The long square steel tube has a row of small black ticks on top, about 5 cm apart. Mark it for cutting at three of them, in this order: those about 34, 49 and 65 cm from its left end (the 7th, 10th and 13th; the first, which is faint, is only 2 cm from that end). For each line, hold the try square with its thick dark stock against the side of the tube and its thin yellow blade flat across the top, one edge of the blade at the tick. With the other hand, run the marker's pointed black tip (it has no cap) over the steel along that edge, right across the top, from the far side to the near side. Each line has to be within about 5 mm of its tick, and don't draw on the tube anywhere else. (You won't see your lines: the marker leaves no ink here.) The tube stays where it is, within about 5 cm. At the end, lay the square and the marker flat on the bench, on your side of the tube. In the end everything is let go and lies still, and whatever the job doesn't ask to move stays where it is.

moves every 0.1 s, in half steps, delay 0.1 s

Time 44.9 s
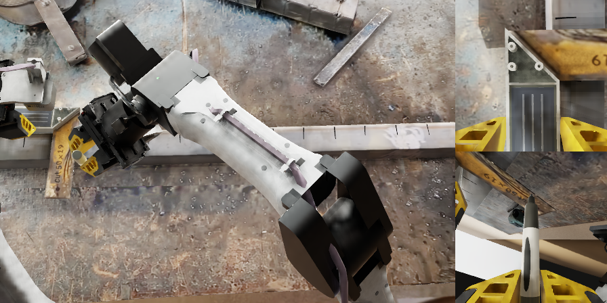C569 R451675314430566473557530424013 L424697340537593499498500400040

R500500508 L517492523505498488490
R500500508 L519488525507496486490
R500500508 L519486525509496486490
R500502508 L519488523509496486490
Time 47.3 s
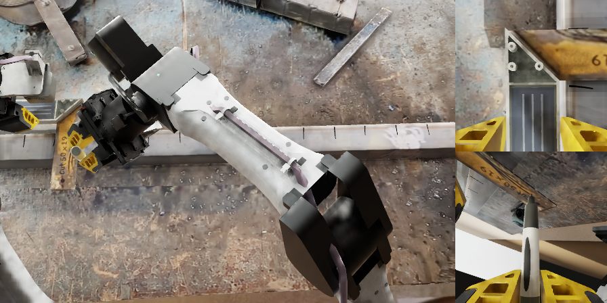C569 R451675315430566474557531424013 L426696343543590502500502400040

R524496503 L522498503
R548492507 L544494504
R583492518 L580494506
R607480526 L608492504
R614464536507496510490 L622488498
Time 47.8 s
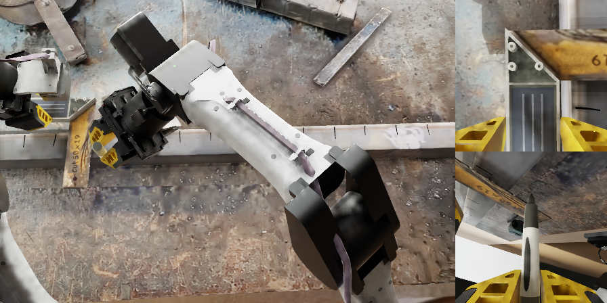C569 R463680320433569473556523421013 L436699344542591499498500400040

R610460542511492515490 L624480499502494498490
R604476542511490515490 L622484496502492498490
R596494543511490515490 L621492492502490496490
R566506532511490515490 L597498487500490496490
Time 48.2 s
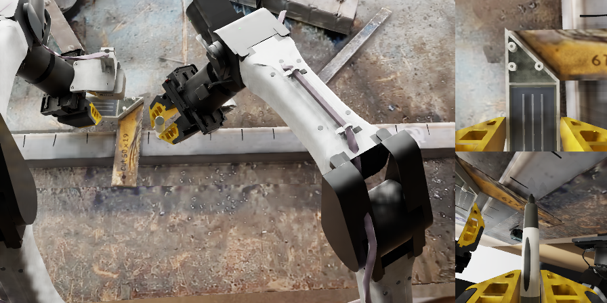C569 R483679330431568475555525420013 L456700346540592499496501400040

R541520518509490511490 L573498484498490494490
R514520499504490508490 L537496486500492496490
R501516488498492506490 L517494487500494498490
R493506486498494506490 L509492488
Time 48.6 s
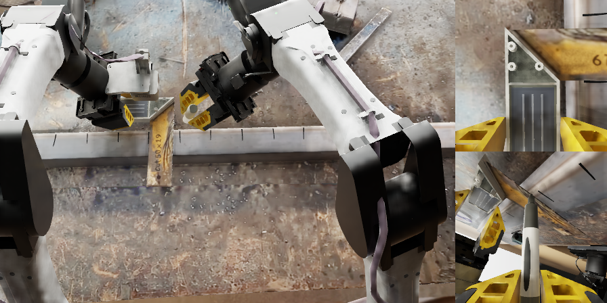C569 R489681334430567476556531423013 L465701345542591500500500400040

R493502488496496506490 L507492488
R493502488496496504490 L507492488
R493502488496496504490 L505492490
R495504488496498504490 L504492492
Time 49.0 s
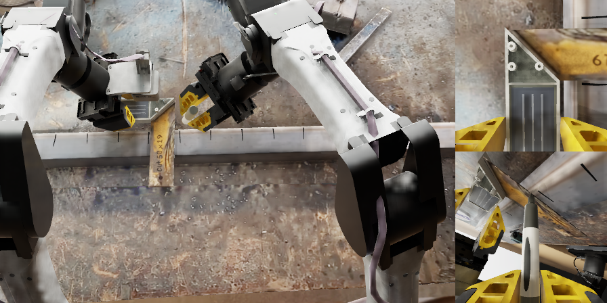C569 R489682333429566475557532424013 L465701344542591500501499400040

R497504490 L504492496
R498500496 L502492498
R498494502 L500492502
R498494502 L498494502
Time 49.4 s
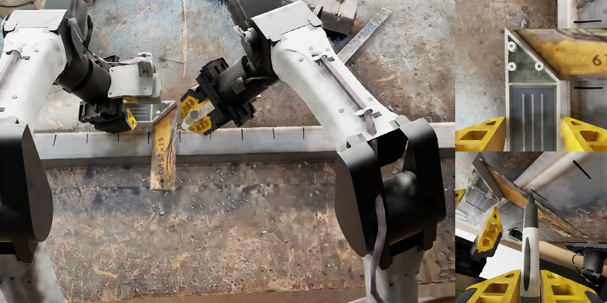C569 R489682332429565474557530423013 L466700344542591500500500400040

R498496502 L498496502
R500496502
R500496502
R500496502
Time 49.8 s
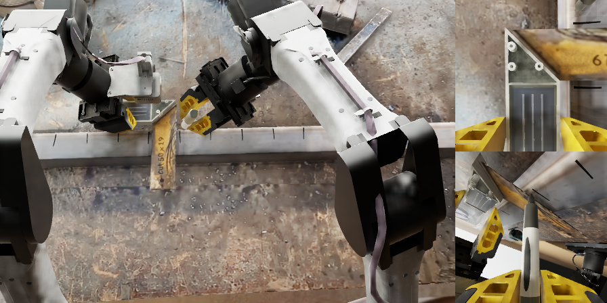C569 R489682332429565474556531423013 L466700344542591500500500400040

R500496502
R500496502
R500496502
hold
R500496500
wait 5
R500498500 L504500498502498502490
R498500498 L506500496502498504490
R498502496 L505504488
R498504494 L505508482
R497506490 L505512482
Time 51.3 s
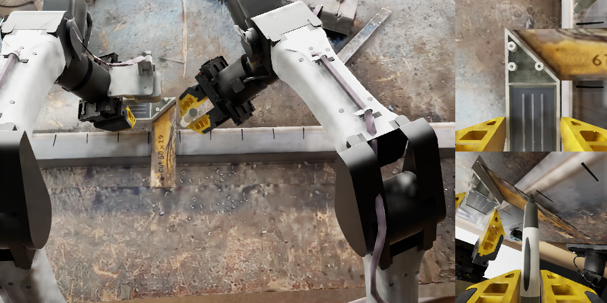C569 R488683333428565475556532424013 L465699343541591503501503400040

R497506488 L505512482
R497504486 L505510484
R497502486 L505510482
R497498488 L507508486
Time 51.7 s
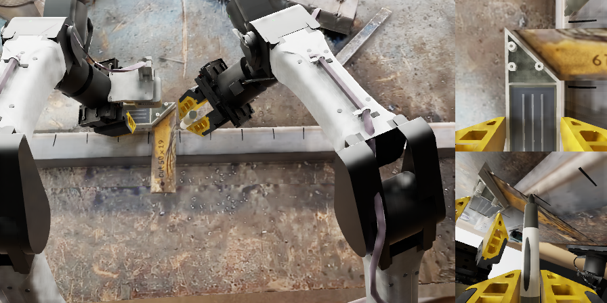C569 R488684332429565474556531423013 L465700342541591503501503400040

R499496490 L507508488
R499494490 L506508492
R499494490 L504508492
R499494490 L504506492
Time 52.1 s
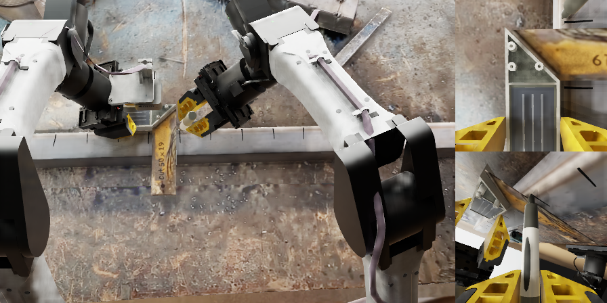C569 R488684332429565474556531423013 L466700341541591503501503400040

R498494492 L504508492
R500498496 L504506494
L502504496
L502504496
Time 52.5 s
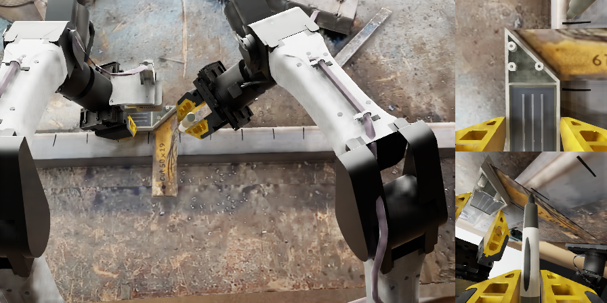C569 R488683331429565474556531424013 L466700341541591503501502400040

L500504496
L500504496
L500504498
L500504498
L500504498
L500504498
L500504498
L500504498
L500504498
L500504498
L500504498
L500504498
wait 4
R498504502
R496508506 L500504500
R496514504
R494522502
R494524492
R493524484
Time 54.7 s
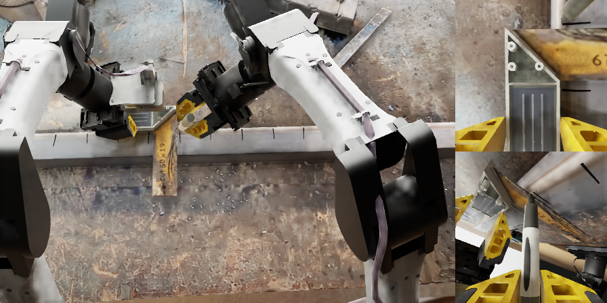C569 R487685331428565475556533424013 L466701341541591503501502400040

R495518476
R498518466494500496490
R498518460492500496490
R498518458492500496490
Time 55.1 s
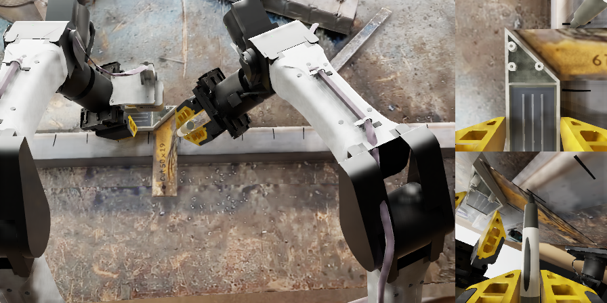C569 R487685328428565476556535425013 L466701341541591503501502400040

R498518458492500496490
R498516458492500496490
R498516460492500496490
R498516462492500496490
